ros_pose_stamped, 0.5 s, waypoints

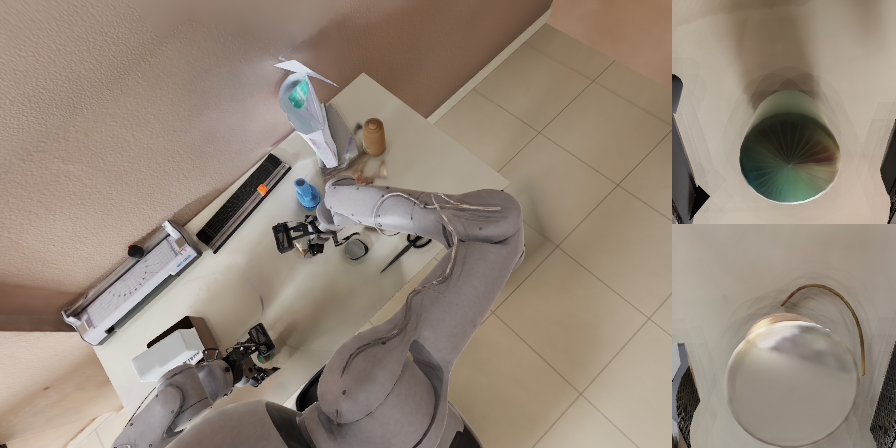R 371 -296 40, 27 56 -79, 90 -43 0, 75. L 217 -30 22, -4 -43 -90, -99 10 0, 76. Camera 42 -299 903, 33 -11 -94, -66 -73 -15
right_pose: {position: {x: 0.3709, y: -0.2960, z: 0.0397}, orientation: {x: -0.798, y: -0.506, z: -0.277, w: 0.173}}
right_gripper: {position: 0.0750}
left_pose: {position: {x: 0.2175, y: -0.0304, z: 0.0216}, orientation: {x: 0.654, y: -0.723, z: 0.150, w: 0.164}}
left_gripper: {position: 0.0759}

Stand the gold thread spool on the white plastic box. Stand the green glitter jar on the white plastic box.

right_pose: {position: {x: 0.3708, y: -0.2960, z: 0.0396}, orientation: {x: -0.798, y: -0.506, z: -0.276, w: 0.173}}
right_gripper: {position: 0.0000}
left_pose: {position: {x: 0.2174, y: -0.0304, z: 0.0215}, orientation: {x: 0.654, y: -0.724, z: 0.150, w: 0.164}}
left_gripper: {position: 0.0000}
